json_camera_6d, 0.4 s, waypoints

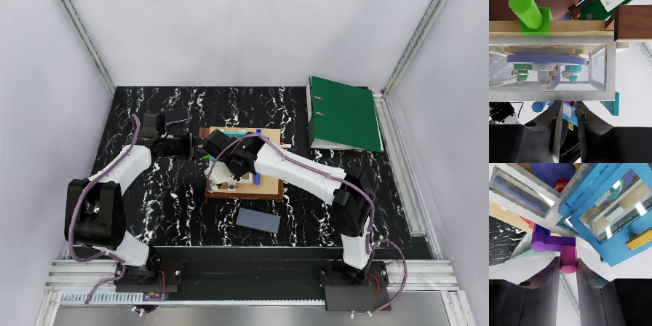R 24 -36 908, 4 -8 100, -59 -81 -4, 18. L -107 -47 944, 73 -3 68, 3 -100 -7, 16. Camera 968, -1 -51 -86
{"right": {"position": [0.024, -0.036, 0.908], "rotation": [-0.806, 0.586, 0.082, -0.590, -0.806, -0.040], "gripper": 0.018}, "left": {"position": [-0.107, -0.047, 0.944], "rotation": [-0.679, -0.070, 0.731, 0.028, -0.997, -0.070], "gripper": 0.016}}

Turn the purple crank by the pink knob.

{"right": {"position": [0.030, -0.040, 0.909], "rotation": [-0.807, 0.587, 0.071, -0.590, -0.807, -0.036], "gripper": 0.009}, "left": {"position": [-0.107, -0.047, 0.944], "rotation": [-0.679, -0.071, 0.731, 0.028, -0.997, -0.071], "gripper": 0.016}}
